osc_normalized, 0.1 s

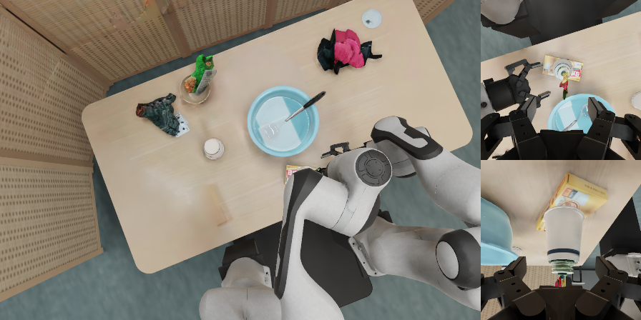R 285 -147 126, 0 82 -58, -100 -2 -2, 85. L 278 -88 361, 0 0 -100, 23 97 0, 65. Camera 325 154 1329, 7 -2 -100, -32 -95 -1

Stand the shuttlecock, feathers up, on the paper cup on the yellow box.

[0.002, -0.014, 0.012, 0.000, 0.000, 0.000, -1.00, 0.000, 0.000, 0.000, 0.000, 0.000, 0.000, -0.53]
